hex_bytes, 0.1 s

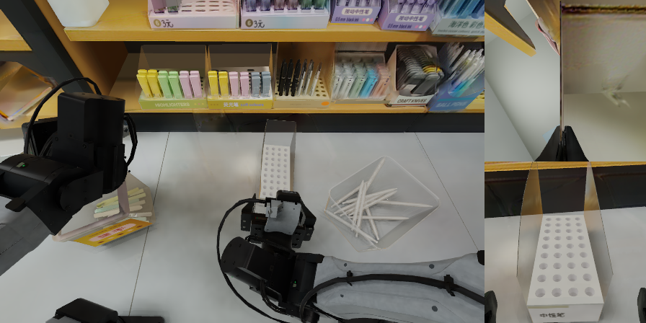R 78 489 221, 12 27 95, 99 -1 -12, 98. L -344 308 252, -87 18 46, -11 84 -54, 2. Camera 581, 0 83 56, 100 0 0

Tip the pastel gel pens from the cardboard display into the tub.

8008008008008008000008637EC7E182F87F74BFFF
